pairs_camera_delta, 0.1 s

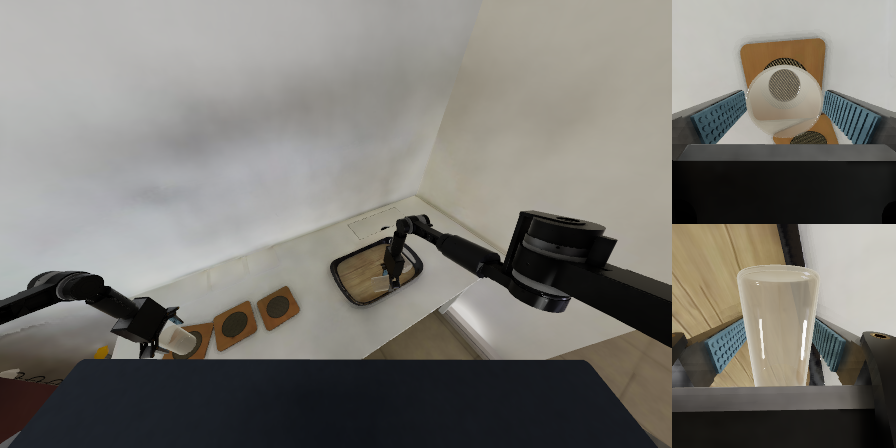R 245 280 892, 2 78 62, 19 61 -77, 66. L -573 399 662, 0 74 67, -9 -67 73, 83. Base. Camera 844, 0 -74 -68

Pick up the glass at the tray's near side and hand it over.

R: position x=+0 y=+0 z=+0 grip=-8 | L: rotation rx=+0.0 ry=+0.0 rz=+0.1 grip=+1 | base forward=+0 left=+0 turn_left=+0.0
